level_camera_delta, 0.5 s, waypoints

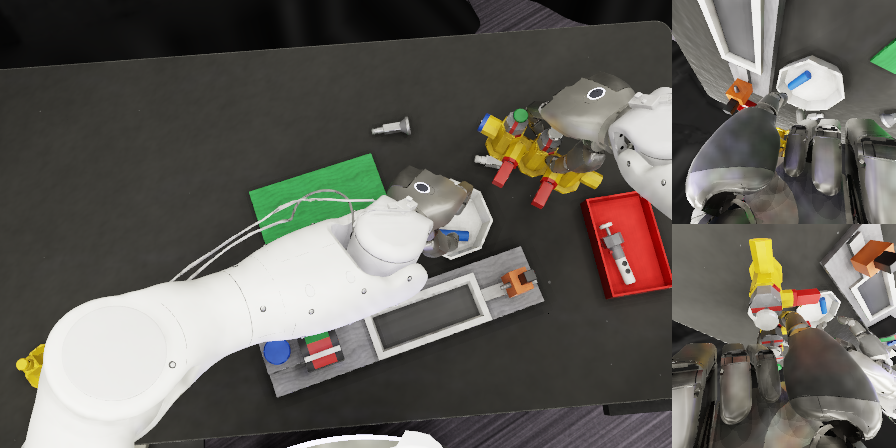R 290 828 322, 0 100 -1, 24 -1 -97, 30, tips -50 -79 199, -47 -117 198, -28 -76 99, -8 -78 92, 10 -84 81. L 167 885 227, 30 95 -5, 19 -1 98, 27, tips -44 81 199, -41 116 198, -19 77 101, 2 79 94, 19 86 84. Camera 956, 0 97 25, 100 0 0

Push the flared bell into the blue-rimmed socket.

R500500500500500500470t500500500 L343514488505485497502t500500500i500500500
